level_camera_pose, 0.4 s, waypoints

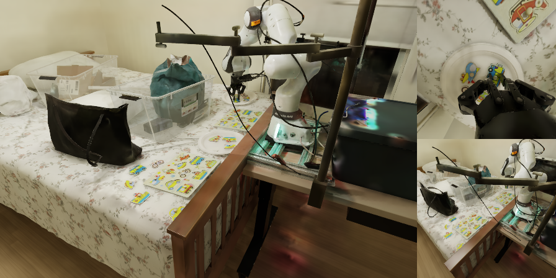R 196 684 1796, 6 100 2, -96 6 -28, 28. Camera 718, 0 49 87, 100 0 0
R549671699506600502404506472028

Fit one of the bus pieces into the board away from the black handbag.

R549671700505600504404506472028
